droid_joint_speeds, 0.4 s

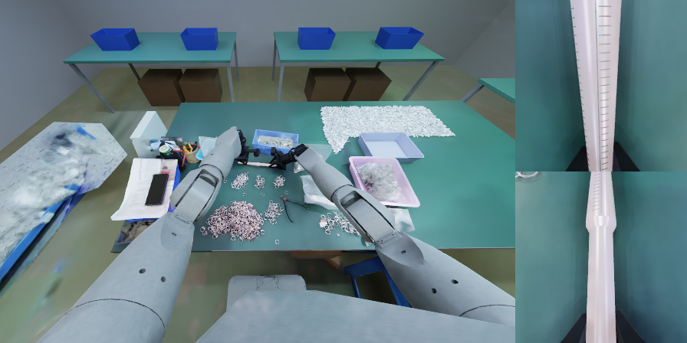R joints -43 -12 41 38 2 -1 61, 727 -22 14, 11 74 -66, 99 -15 -1, 16. L joints 52 7 -39 -27 -44 -3 74, 750 131 13, -5 -18 -98, -98 17 2, 15. Torso joints -288. Base. Camera 160 59 763, 57 0 -82, -1 -100 0

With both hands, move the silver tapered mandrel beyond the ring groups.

[0.01, 0.00, 0.00, 0.04, 0.00, -0.03, -0.08, 0.62, 0.00, 0.00, 0.01, -0.02, 0.01, -0.01, 0.12, 0.62, 0.000, 0.000, 0.000, 0.000]
